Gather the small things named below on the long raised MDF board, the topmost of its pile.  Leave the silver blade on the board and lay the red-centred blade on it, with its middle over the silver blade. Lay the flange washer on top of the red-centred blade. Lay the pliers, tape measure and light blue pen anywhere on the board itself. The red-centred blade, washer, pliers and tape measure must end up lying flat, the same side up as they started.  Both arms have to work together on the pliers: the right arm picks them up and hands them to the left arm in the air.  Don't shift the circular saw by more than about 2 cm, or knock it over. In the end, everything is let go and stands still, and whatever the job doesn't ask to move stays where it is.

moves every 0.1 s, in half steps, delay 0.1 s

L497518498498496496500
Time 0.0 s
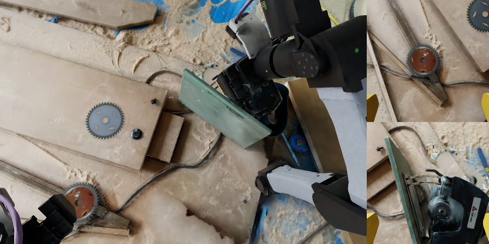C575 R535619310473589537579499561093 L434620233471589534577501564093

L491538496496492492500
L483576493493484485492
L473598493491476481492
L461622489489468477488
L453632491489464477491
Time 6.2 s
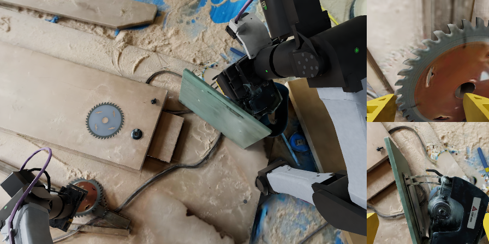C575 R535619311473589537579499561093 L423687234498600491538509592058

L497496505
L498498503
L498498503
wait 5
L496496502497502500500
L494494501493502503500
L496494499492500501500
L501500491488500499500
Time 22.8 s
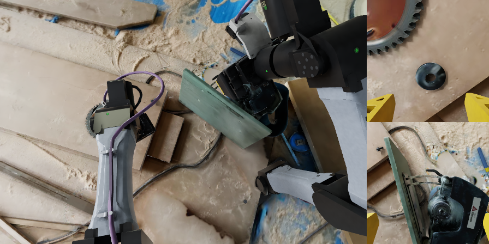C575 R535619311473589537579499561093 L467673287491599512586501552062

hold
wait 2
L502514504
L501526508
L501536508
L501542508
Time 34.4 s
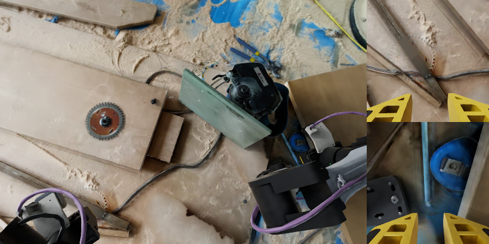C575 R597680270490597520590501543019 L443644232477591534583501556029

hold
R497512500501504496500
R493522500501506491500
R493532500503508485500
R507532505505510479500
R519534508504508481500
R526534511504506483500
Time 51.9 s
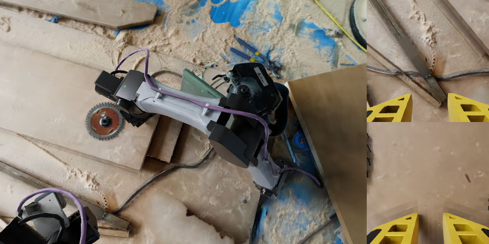C575 R472681302494599508577500564018 L443644232477591534583501556029

R506424495503500502500
R514402490506500502500
R549382473514502500500
R577370461523504499500
R605368459522514501500
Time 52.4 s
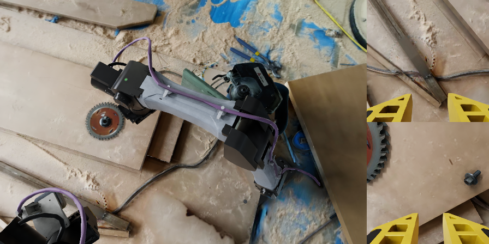C575 R474666301492599512577499564018 L443644232477591534583501556029

R620378465517522500500
R631396485513532502500
R636410496510538503500
R643418503511544508508
R646420508512548514508
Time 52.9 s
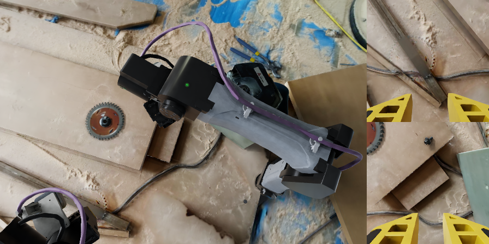C575 R496638294485596524585500553019 L443644232477591534583501556029

R653436506514554518517
R656450505519558518513
R662480507517566514518
R660498513513574512512
R660516516509580509518
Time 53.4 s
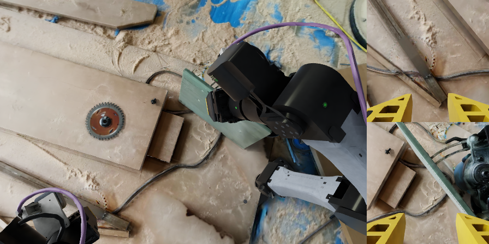C575 R529624294482590540597510520045 L443644232477591534583501556029

R658524517505584506512
R656528508501586506517
R654528501499588504512
R649536491493586507518
R642546483485582507512
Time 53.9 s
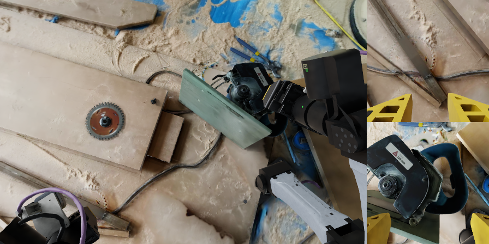C575 R565626294507587548589516457073 L443644232477591534583501556029

R629564477474576509508
R614582478466566513500
R594588486464552513500
R582586492465542514500
R560564501477526508500
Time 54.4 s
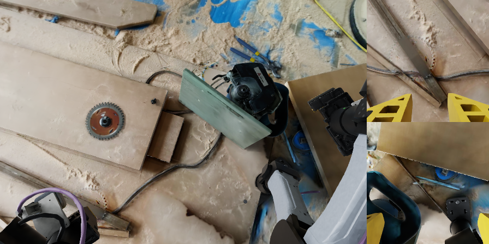C575 R591638285523595521548507413083 L443644232477591534583501556029

R549546508486518502500
R534528514494508498500
R525516513
R521512512
R519514511
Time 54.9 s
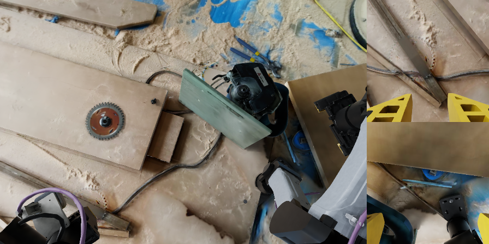C575 R597645285520598510539501408083 L443644232477591534583501556029

R519514511
R519514511
R516510509
R510506507
R505502503
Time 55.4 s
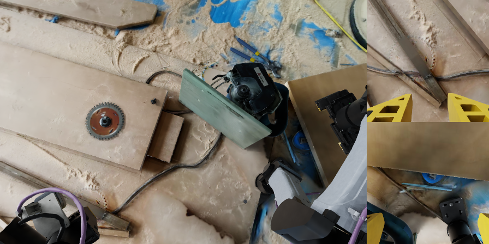C575 R598646286521597509538500408083 L443644232477591534583501556029

hold
hold
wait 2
R500518497
R501536496499504502500
R505566493500508503500
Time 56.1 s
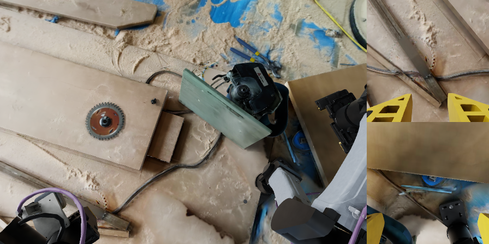C575 R599648286521597508539499408083 L443644232477591534583501556029

R507582493504512501500
R510584497508514499500
R512578504512514496500
R515564510513514495500
R513556512515514496500
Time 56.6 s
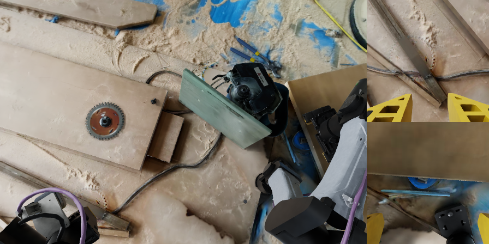C575 R599668282517598501534495406083 L443644232477591534583501556029

R511546513515514496500
R507540510516512499500
R505534511516510499500
R502532511514510500500
R498528513514506500500
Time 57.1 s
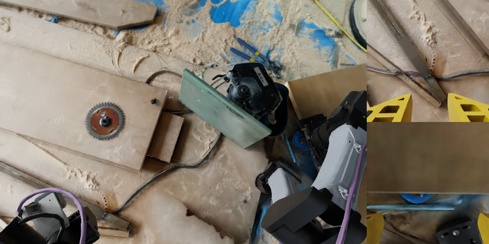C575 R600679280518598502528496404083 L443644232477591534583501556029

R497526515514506500500
R497522515514506498500
R497520515515506496500
R496518517513506495500
R496516519515504493500
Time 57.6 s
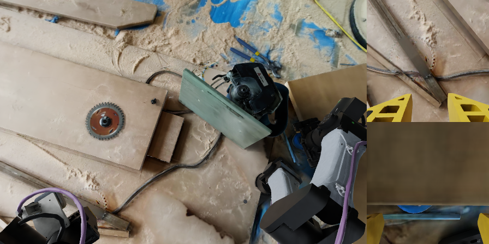C575 R600686280519598504527498404083 L443644232477591534583501556029

R498514520513504492500
R499514522511504488500
R504512522510504485500
R506510519510504483500
R510508517511506481500
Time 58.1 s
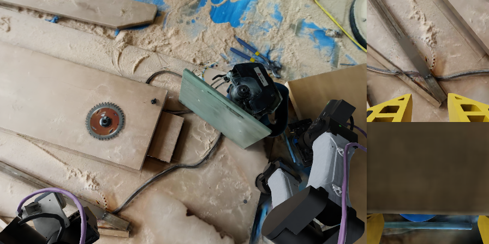C575 R599691282523597506528500404083 L443644232477591534583501556029

R512508518511506481500
R513506516511506481500
R513506516511506481500
R514504515512504479500
R516502516512504479500
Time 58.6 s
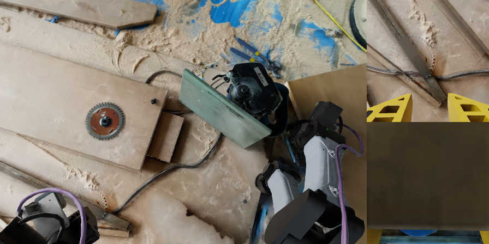C575 R599695282531595508528499404083 L443644232477591534583501556029

R516500516512504479500
R517498517511504481500
R513494516510504485500
R510492514510506490500
R506492512507504493500
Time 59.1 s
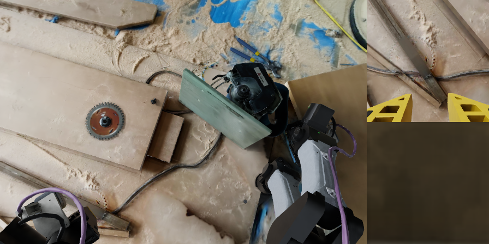C575 R601697283540591510528498404083 L443644232477591534583501556029

R505492511508504496500
R503492510508504496500
R501494508507504497500
R501494506505502496500
R502496504
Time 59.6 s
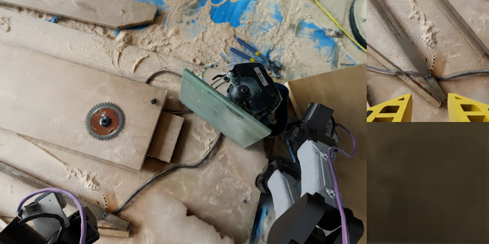C575 R602696284542590511527500404083 L443644232477591534583501556029

hold
hold
hold
hold
R500500500500500500460
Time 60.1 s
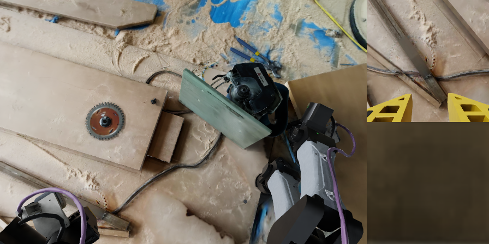C575 R602696284543590512526501403083 L443644232477591534583501556029

R500500500500500500460
R498500499499500502460
R498500499499500502460
R498500499499500502460
hold
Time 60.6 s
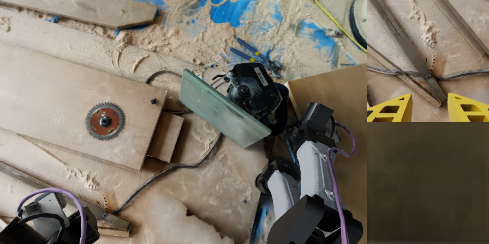C575 R602696285543589513526501403065 L443644232477591534583501556029

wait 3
R497498498498500503490
R494496498498500506490
R491492496497498510490
R488490496498496513490
R483488496497494518490
R483486496497490518490
R480486493498486516490
R480486493500484514490
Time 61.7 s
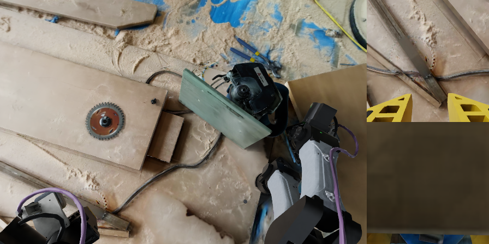C575 R600695283536592511527501404065 L443644232477591534583501556029

R479488492501480513490
R479488492500478510490
R476488493501476508490
R477490491503474507490
R478492489503476507490
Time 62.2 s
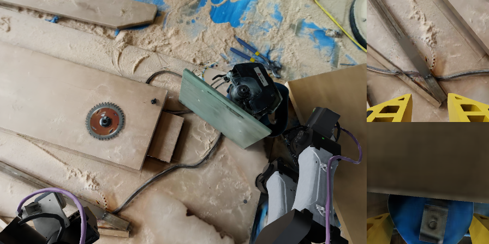C575 R596694280530594514536502407065 L443644232477591534583501556029

R478496489501476506490
R480502490498480506490
R485504494498486506490
R489506495498490506490
R494504498499494504490
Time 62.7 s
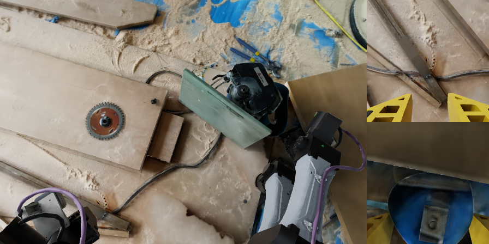C575 R594692279528594518544504410065 L443644232477591534583501556029

R494504501500494503490
R496504502
R496504502
hold
hold
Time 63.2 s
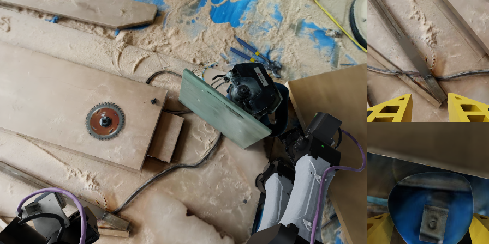C575 R593692279526595518546504411065 L443644232477591534583501556029

hold
hold
hold
R498496499502496504490
R496492495503492507490
R493488493503486510490
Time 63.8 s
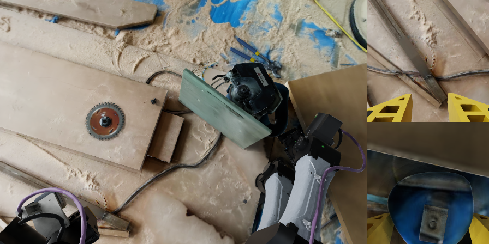C575 R593693279525595518547504412065 L443644232477591534583501556029

R486486492502480514490
R485480494502476514490
R484472498502476514490
R488464504504476512490
R491460506505478511490
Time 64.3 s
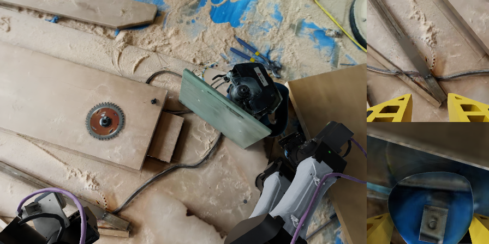C575 R592692275517596520553508415065 L443644232477591534583501556029

R492458504505480511490
R489460502504482512490
R490456500502482511490
R490454500502484511490
R490450500502484511490
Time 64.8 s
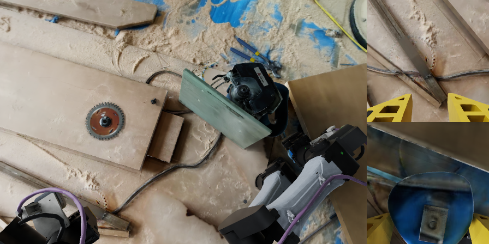C575 R592686274511597523559512420065 L443644232477591534583501556029

R490446500502486511490
R490442500502488511490
R488438499503488510490
R487434501503490510490
R487430501503492510490
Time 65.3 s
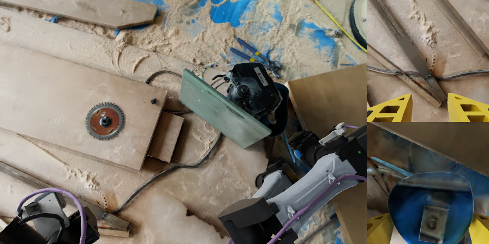C575 R592677274508597524563514424065 L443644232477591534583501556029

R486436502503496510490
R486442502503502510490
R486450502504506508490
R489452505507510507490
R487438511511512505514
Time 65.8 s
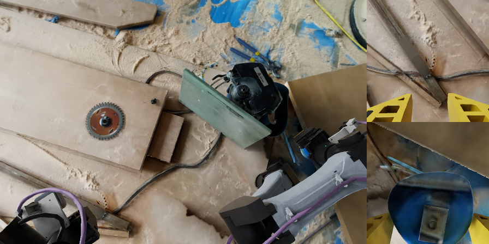C575 R592666274508596526564515425065 L443644232477591534583501556029

R487424515513514502500
R467390533522500496500
R446368545527486493488
R418362552530458489487
R405370548529442486492
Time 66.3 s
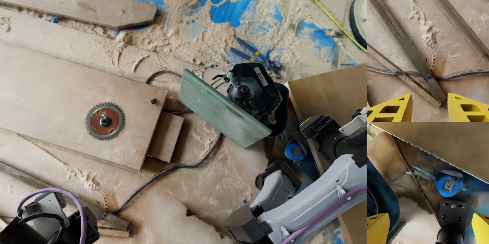C575 R589648280513592537570518431069 L443644232477591534583501556029

R400394537522432486500
R406414529515428486500
R413434522510430483500
R419444521507428480500
R417460520503426478500
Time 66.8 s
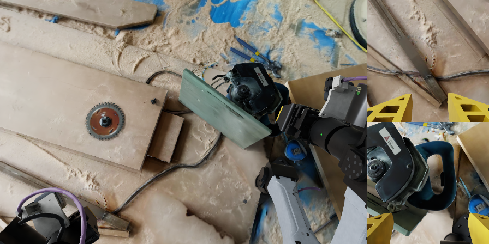C575 R566627287494582556598516487065 L443644232477591534583501556029

R417468517502428477500
R405480509503424475500
R397484503504422473500
R384492498506422475500
R368496499506422477500
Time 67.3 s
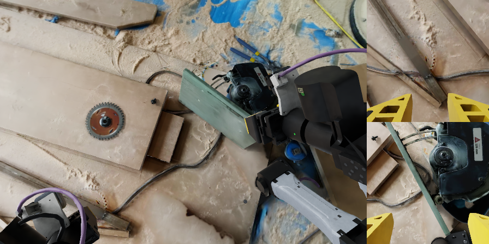C575 R545624286473585545589504546065 L443644232476591534583501556029

R357514501504430483500
R346524506504440491500
R343542506501452498500
R343556503498460503500
R344574499494466505500
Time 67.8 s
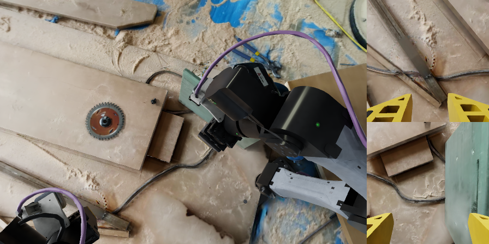C575 R518632285468591527559497581065 L443644232476591534583501556029

R344580492494468508500
R340584487495468511500
R338586483496468512500
R337586477498468513500
R338588473502468514500
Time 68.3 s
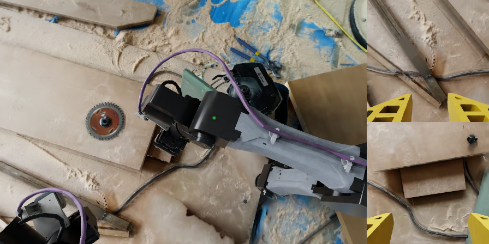C575 R492650283466593515542500591065 L443644232476591534583501556029

R347586470504470515500
R359586471506472516500
R396578477504480515500
R426574484504486512500
R452564488501492508500
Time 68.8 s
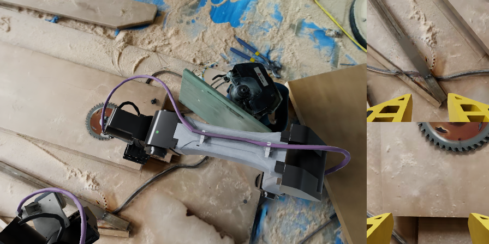C575 R470667279461591511527500596065 L443644232476591534583501556029

R464558489501494508500
R472548487500494507500
R478542487499494504500
R477528488499496504500
R478522487
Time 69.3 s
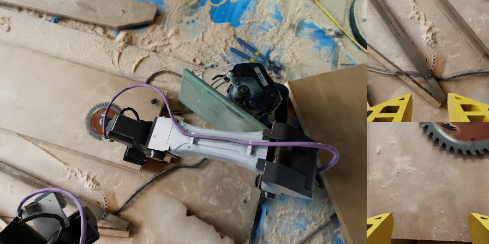C575 R467676279458590511526500597065 L443644232476591534583501556029

R483518486
R486520485
R489520485
R489520485
R490518486
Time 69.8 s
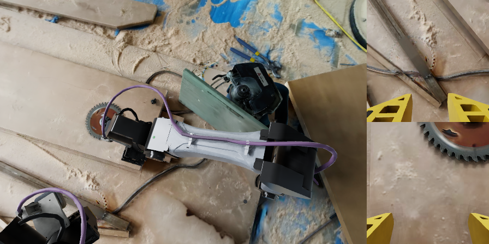C575 R465677279457589512525500597065 L443644232476591534583501556029

R494510491
R498504496
hold
hold
hold
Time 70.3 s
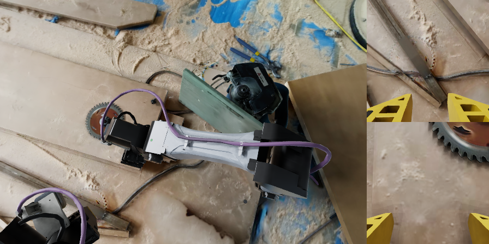C575 R464679278457590510524500597065 L443644232476591534583501556029

hold
R500480500
R500462500
R523426506497508498508
R544388514495516497508
R579362524492530494509
R610346532493540493505
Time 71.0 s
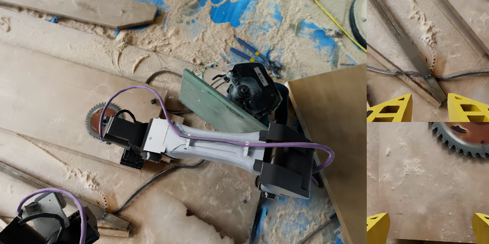C575 R466673277460591510526501597073 L443644232476591534583501556029

R635350538493550490507
R650364534493554485505
R658376527497554483507
R663382526502554484505
R670386523506552487500
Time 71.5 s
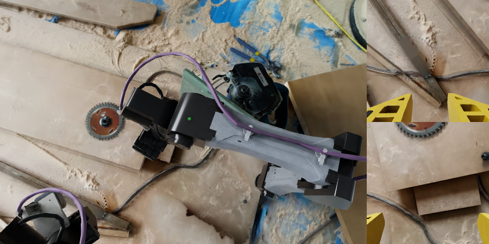C575 R486647283464592515550505586083 L443644232476591534583501556029

R676388522511552491500
R684400521513556495500
R689412521514560498500
R696440524510572503500
R696460524507582507500
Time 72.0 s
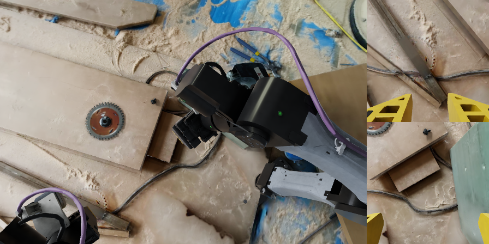C575 R514629288470591530575503566084 L443644232476591534583501556029

R691484518505592511500
R682506510499596512500
R668516502496596512500
R658516495496596512500
R643518482494592513500
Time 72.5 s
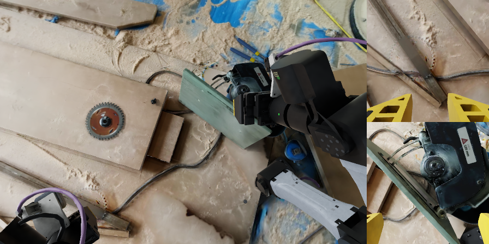C575 R549626294486587548599511508084 L443644232476591534583501556029

R635520473492590514500
R630530465488588513500
R628536458485584511500
R619554454473570507500
R611570454464558506500
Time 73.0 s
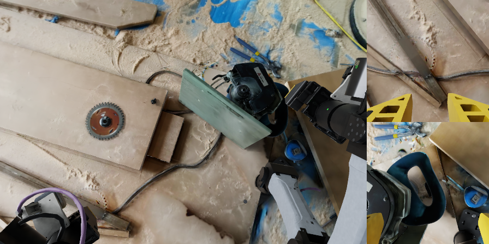C575 R579631292513589545579518442084 L443644232476591534583501556029

R592576460459538505500
R579570465460522501500
R557544475473508496500
R547526479481504492500
R530510482488502489500
